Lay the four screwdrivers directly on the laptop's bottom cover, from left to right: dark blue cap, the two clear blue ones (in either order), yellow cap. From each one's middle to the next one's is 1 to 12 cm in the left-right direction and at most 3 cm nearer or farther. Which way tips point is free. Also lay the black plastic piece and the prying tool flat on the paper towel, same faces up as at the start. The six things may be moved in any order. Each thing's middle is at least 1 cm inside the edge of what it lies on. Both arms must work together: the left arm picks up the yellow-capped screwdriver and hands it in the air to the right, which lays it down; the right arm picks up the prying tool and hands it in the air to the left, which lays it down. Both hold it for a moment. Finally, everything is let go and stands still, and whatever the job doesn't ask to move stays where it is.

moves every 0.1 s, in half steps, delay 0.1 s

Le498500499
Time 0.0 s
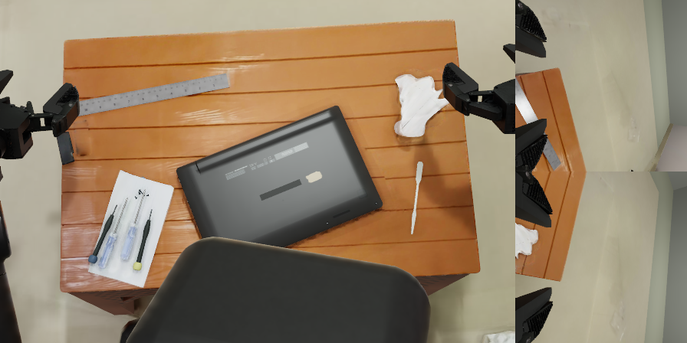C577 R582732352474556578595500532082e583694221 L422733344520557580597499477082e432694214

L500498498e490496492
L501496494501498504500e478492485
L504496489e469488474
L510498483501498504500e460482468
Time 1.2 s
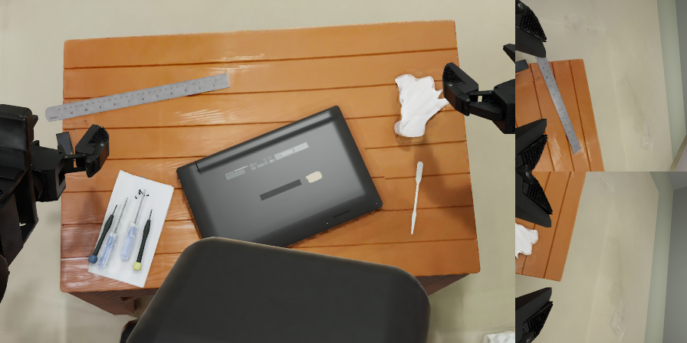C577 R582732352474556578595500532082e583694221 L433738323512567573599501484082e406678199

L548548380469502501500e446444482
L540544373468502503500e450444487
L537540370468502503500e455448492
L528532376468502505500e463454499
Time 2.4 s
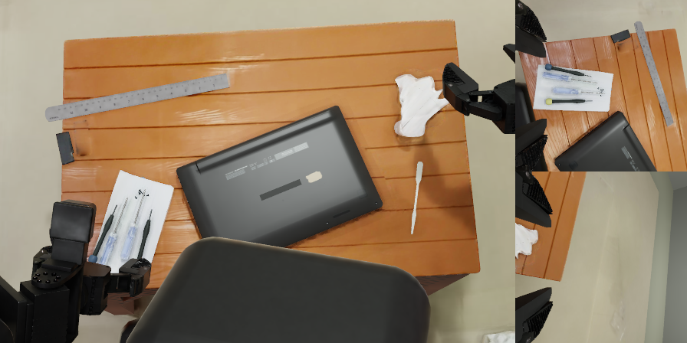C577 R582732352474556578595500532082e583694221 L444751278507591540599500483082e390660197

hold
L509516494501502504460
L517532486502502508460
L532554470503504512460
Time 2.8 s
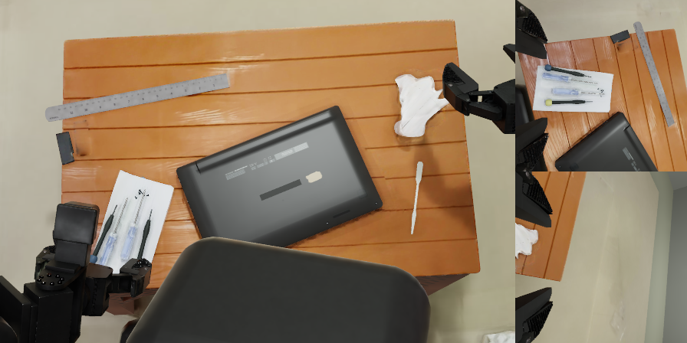C577 R582732352474556578595500532082e583694221 L445753277505591541598503483074e391661196

L541568464506504515460
L539558466503504512475
L533542474500502508486
L513520493501502506494
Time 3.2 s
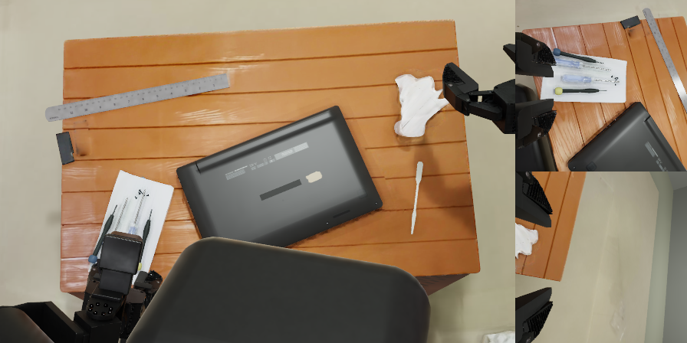C577 R582732352474556578595500532082e583694221 L451764271496590544597514480027e398669193

L507508496
hold
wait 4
L498516511
L499532521
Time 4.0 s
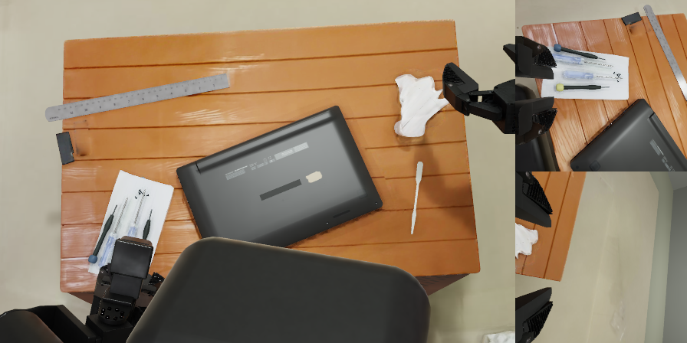C577 R582732352474556578595500532082e583694221 L452766271496590544597514480026e400671193

L498534519
L499528513
L499520506
L499514502
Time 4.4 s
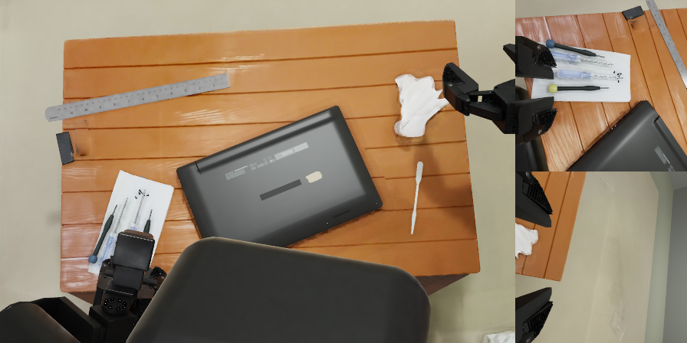C577 R582732352474556578595500532082e583694221 L451772274496590544597514480026e402674195

L500512502
L500510500
L502506500500500498474
L502502500500500498474
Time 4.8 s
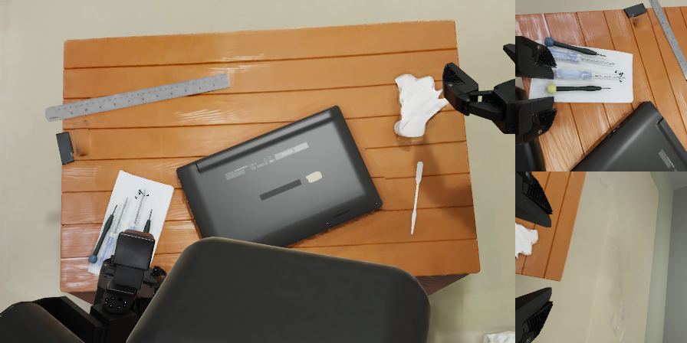C577 R582732352474556578595500532082e583694221 L451774274496590544597514480023e403674196

L500500500500500500481
L498500500500500500487
L500500500500500500487
L500500500500500500487
L500488500
L500478500
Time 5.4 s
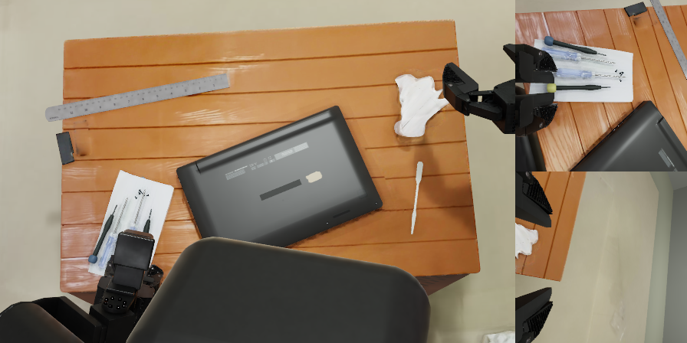C577 R582732352474556578595500532082e583694221 L451774274497590544597514479014e402674196

L500464502
L500456500
L500470500
L500488500
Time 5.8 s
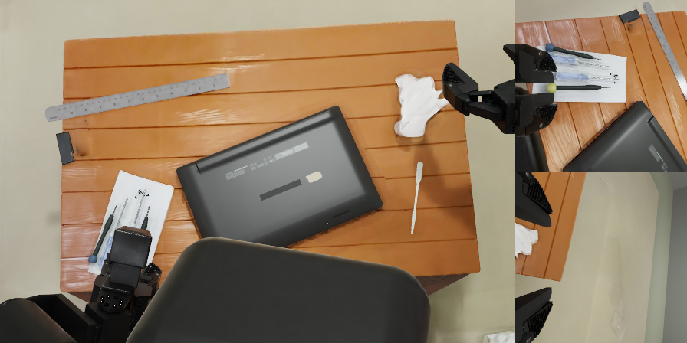C577 R582732352474556578595500532082e583694221 L451767274497590544597514479014e401672195

hold
hold
hold
hold
R479502489497500503460 L512484505501498494490
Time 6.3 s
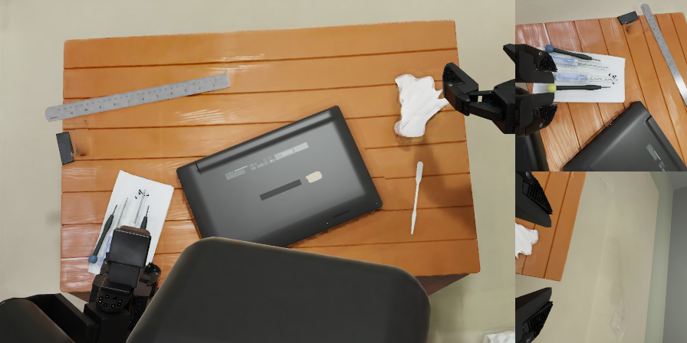C577 R582732352474556578595500532082e582694220 L451767274497590544597514479014e400672195

R458504479491502506460 L523470511501496487490
R419508462484504510460 L554458526501490477490
R393510449480504513460e478504487 L577456537500486467490
R373508442477502516473e474504488 L599464555501484461490
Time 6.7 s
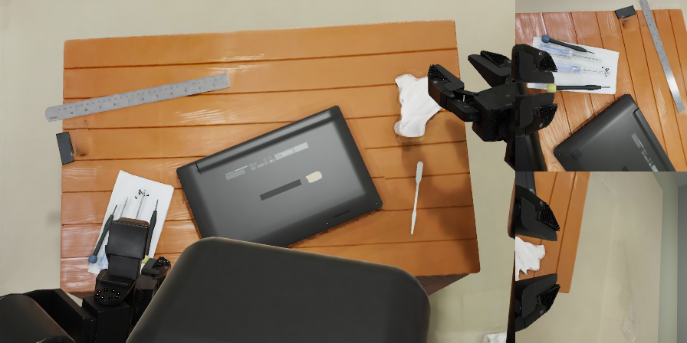C577 R571734347473561574596508529044e578695219 L459761277505590543599502484014e402673195

R378510436477504514483 L605476561501484461490
R371506440477504518492 L613484562501484461490
R369508441477504518500e444504497 L615486559501484461490
R375508441477504516500e480502501 L609486554501484463490
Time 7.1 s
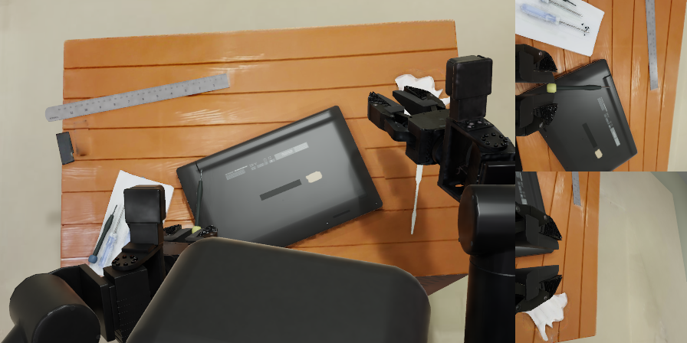C577 R543737333467571562594525521023e568696218 L483756289527585545596471496014e414683198

R379508440477504516500 L601488552500486465490
R385512439477506514500 L574492536500490475490
R382516437475506514500 L550494527500494484490
R390528442475504514500 L526498512500498492490
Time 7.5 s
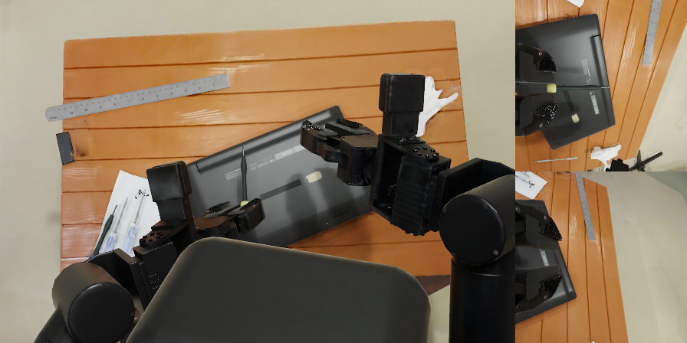C577 R521737322462576553592537514023e566696218 L497754296538579548589455503014e424689200

R395536449475504514500 L510498506
R427542468482502512500
R456544488488500509500
R487528499494502501500e521500511
